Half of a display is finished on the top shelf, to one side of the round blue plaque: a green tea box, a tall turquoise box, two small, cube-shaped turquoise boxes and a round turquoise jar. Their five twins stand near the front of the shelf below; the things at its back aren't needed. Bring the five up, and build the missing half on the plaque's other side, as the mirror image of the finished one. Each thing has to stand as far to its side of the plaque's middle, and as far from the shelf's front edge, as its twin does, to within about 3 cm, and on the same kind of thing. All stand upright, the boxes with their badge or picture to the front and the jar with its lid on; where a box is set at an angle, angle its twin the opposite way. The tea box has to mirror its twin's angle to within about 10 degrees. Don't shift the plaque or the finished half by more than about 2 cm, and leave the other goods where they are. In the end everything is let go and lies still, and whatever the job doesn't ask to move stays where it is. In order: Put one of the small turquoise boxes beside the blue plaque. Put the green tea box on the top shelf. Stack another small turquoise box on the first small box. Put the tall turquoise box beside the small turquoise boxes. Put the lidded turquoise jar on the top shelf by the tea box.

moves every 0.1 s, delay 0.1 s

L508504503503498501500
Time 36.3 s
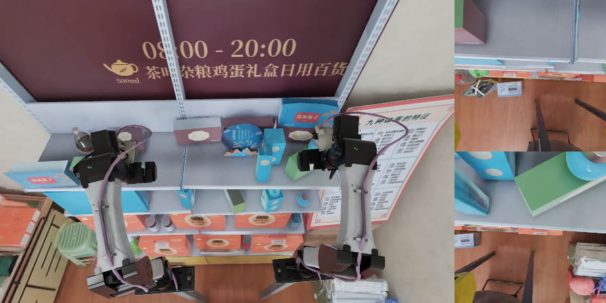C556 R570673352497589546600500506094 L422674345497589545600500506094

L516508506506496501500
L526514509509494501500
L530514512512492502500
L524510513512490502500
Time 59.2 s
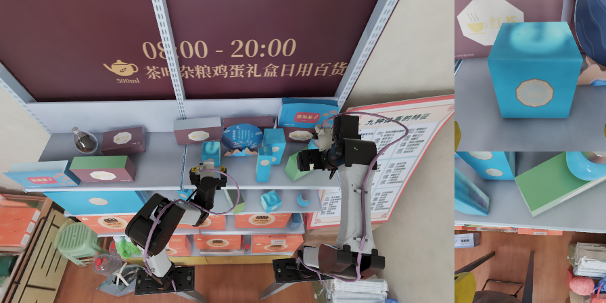C556 R571673352497589546600500506094 L477722377502527596600500498094

L499496464498491500500
L503500464498491500500
L502502470498493500500
L506508473498493500500
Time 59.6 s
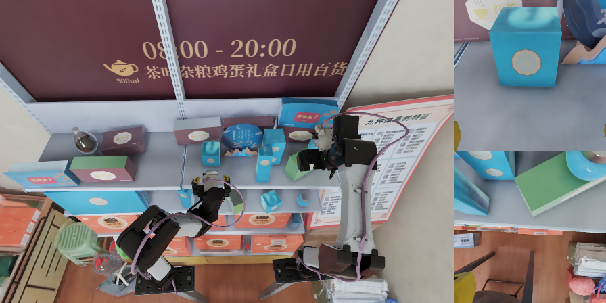C556 R571673352497589546600500506094 L480722365499529596600500501094

L510513476498493500500
L513515477498494500500
L515524480497493500500
L514527486498490500500
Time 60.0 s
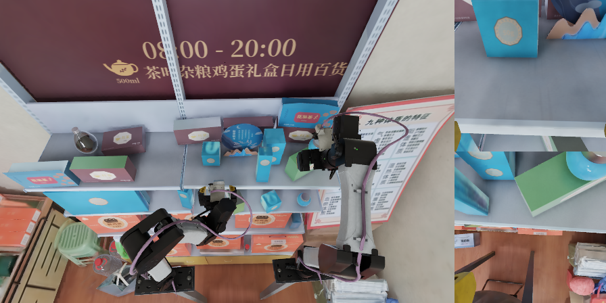C556 R571673352497589546600500506094 L486727356498533594600500502094

L516528488498489499500
L517529491499489498500
L515530493500488498500
L514532494500488499500
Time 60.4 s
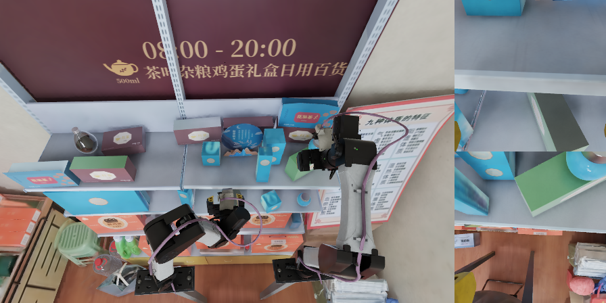C556 R571673352497589546600500506094 L493738352493538592600501507094

L514534495500489499500
L513534496500489499500
L512534497500490500500
L512535498500490500500
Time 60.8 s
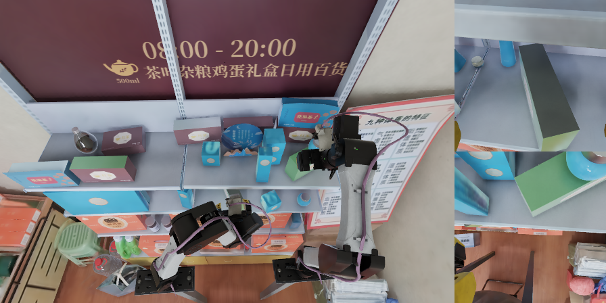C556 R571673352497589546600500506094 L500751351487541590599500515094

L512535497501490501500
L511535498501491502500
L510536498501491502500
L508536499501491503500
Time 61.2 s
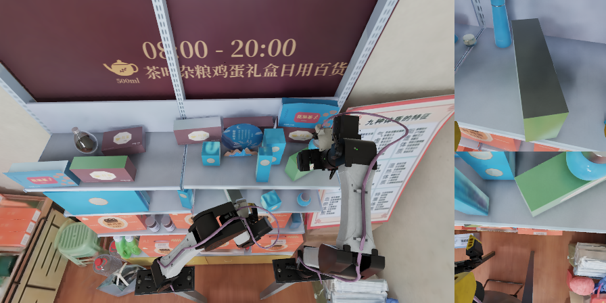C556 R571673352497589546600500506094 L507764350481544588598498522094

L506533500501492503500
L504529501501493504500
L500523501502494505500
L500519502502494505500
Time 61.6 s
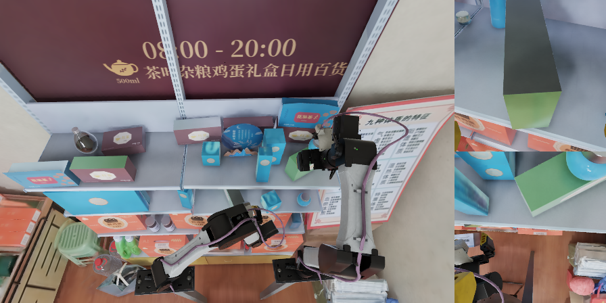C556 R571673352497589546600500506094 L511776351477546586596496528094

L498515501502495505500
L496509500502497506500
L493505502502498506500
L493504504502498506500
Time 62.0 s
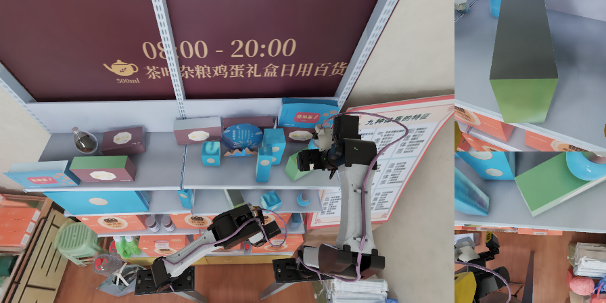C556 R571673352497589546600500506094 L513782352474547585595495532094

L494504507502498506500
L495505508502498506500
L493505508502498506500
L492505509502498506500
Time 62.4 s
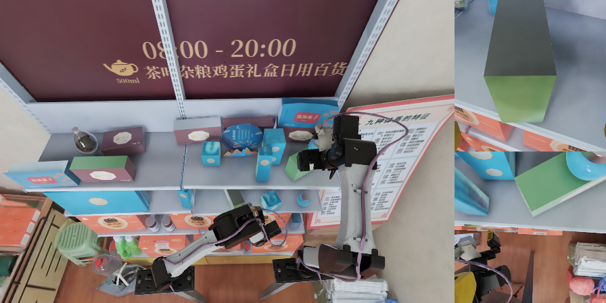C556 R571673352497589546600500506094 L514783353474547584594495533094

L492504507502499506500
L494502505502499506500
L495500503502500506500
L496499503502500506500
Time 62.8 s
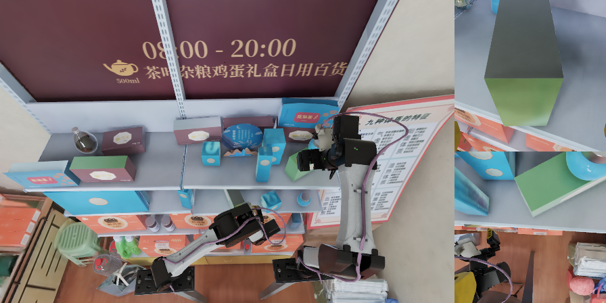C556 R571673352497589546600500506094 L513785354472547584594496533094

L495499502502500506500
L494499502502499506500
L494499502502499505500
L496498502502499504500
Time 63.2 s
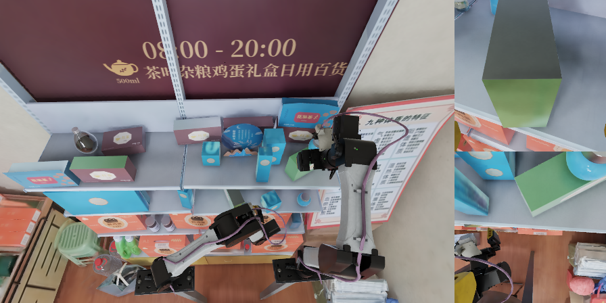C556 R571673352497589546600500506094 L513785354472545585594497533094

L496498501501500503500
L497499501
hold
hold
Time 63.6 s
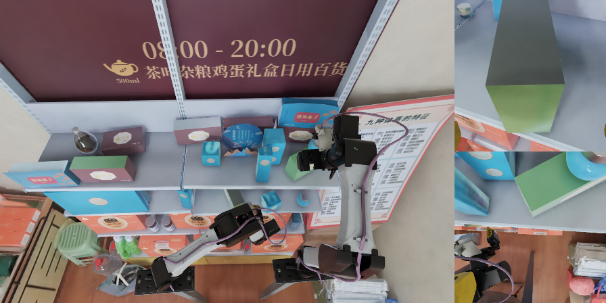C556 R571673352497589546600500506094 L512784355470543585594499533094

hold
hold
hold
hold
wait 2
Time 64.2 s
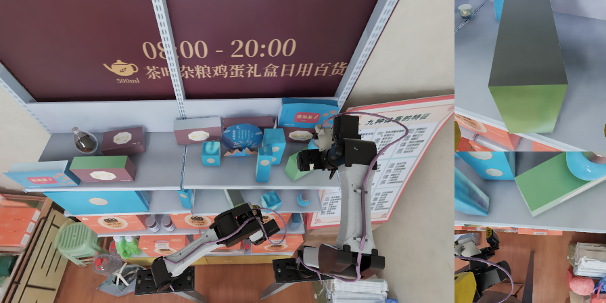C556 R571673352497589546600500506094 L511785355470543585594500533094

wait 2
L497502511500501499500
L494503523499503499500
L491506536499503499500
L495508544499504498500
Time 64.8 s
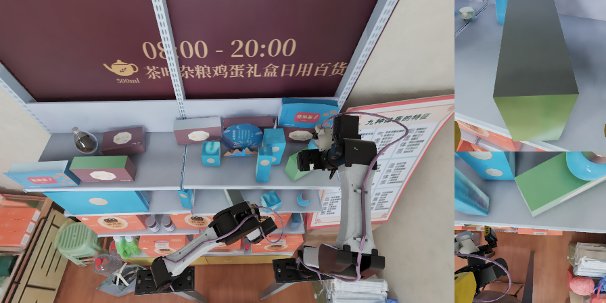C556 R571673352497589546600500506094 L508785358469543585594502533094

L504507532499505497500
L505508525499504497500
L504508524500502497500
L504508524500502497500
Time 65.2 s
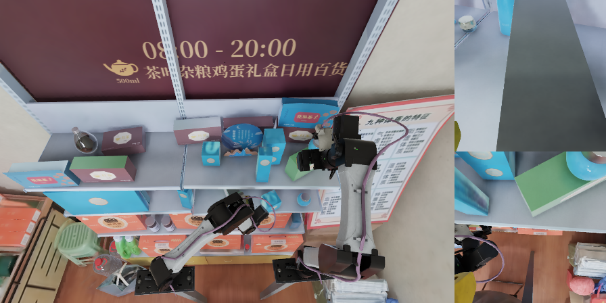C556 R571673352497589546600500506094 L503787369468543585594503534094

L501507525500501496500
L503504517500501496500
L509502510500502496500
L513501505500503496500
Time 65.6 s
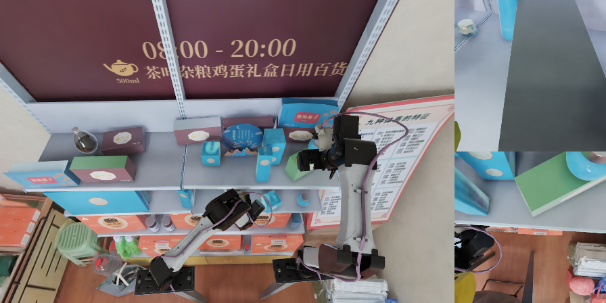C556 R571673352497589546600500506094 L500789375466542584593503536094

L514501503500503496500
L512502502500503496460
L512502502500503496460
L510502501499503496462
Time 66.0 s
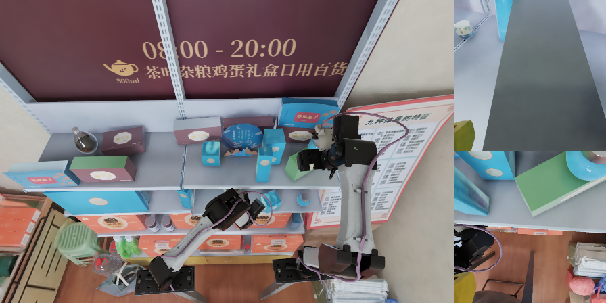C556 R571673352497589546600500506094 L501788376467542584594502535066

L507502500499502497480
L507502500499501497483
L506502500499501497484
L505502500499501497484
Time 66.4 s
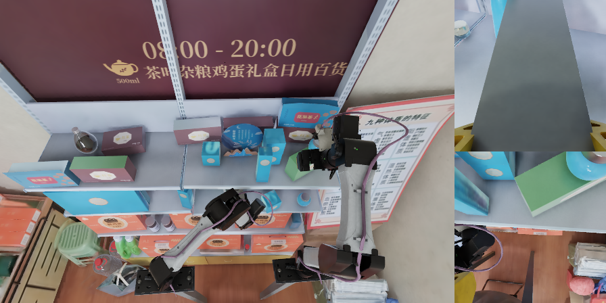C556 R571673352497589546600500506094 L502788376468542585594502534053

L504502499500501498485
L509486482
L514470465
L512471466
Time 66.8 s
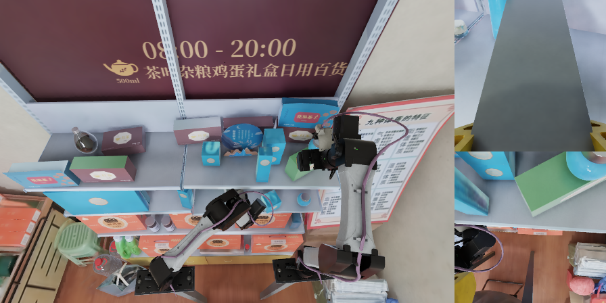C556 R571673352497589546600500506094 L503788374469543585594501534053

L506473479
L496475500503495500490
L486477509504493501490
L487477510504494502490
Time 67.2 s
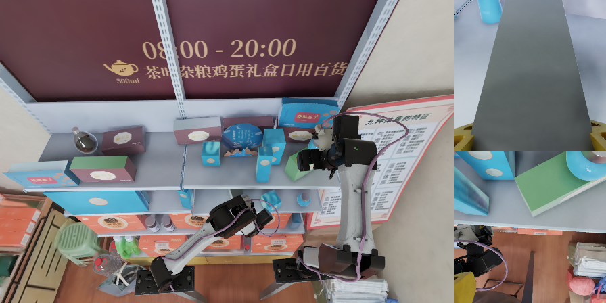C556 R571673352497589546600500506094 L510787365475547585596499529053

L488477509504495503490
L491478508504496503490
L496482506505497502490
L499487503505498502490
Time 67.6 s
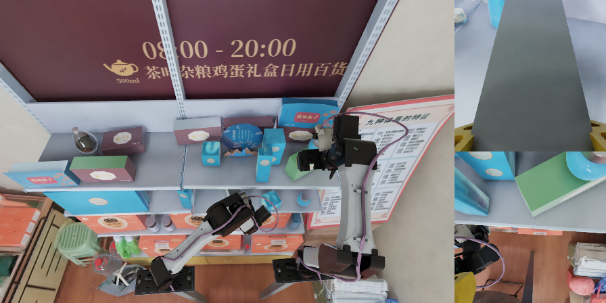C556 R571673352497589546600500506094 L507784366472547583595500532053

L498493501504499502490
L498497500
hold
hold
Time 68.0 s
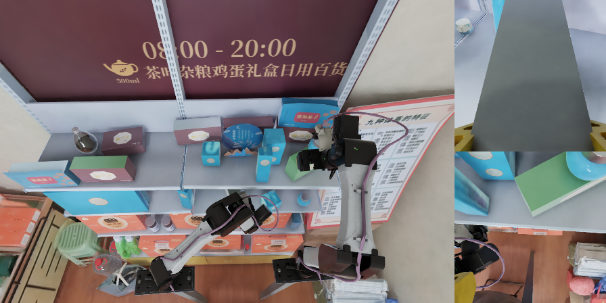C556 R571673352497589546600500506094 L506782367470544584594500534053

hold
L502500501
hold
hold
